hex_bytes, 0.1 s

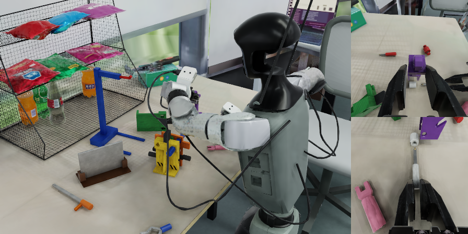R 152 695 1119, -68 60 41, 51 -2 86, 9. L 63 573 1165, 44 50 75, 86 -1 -50, 24. Camera 710, 0 49 87, 100 0 0

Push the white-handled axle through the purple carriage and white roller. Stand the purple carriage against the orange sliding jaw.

80280080B800800800FFF7EF8077DE8087EE803FFF
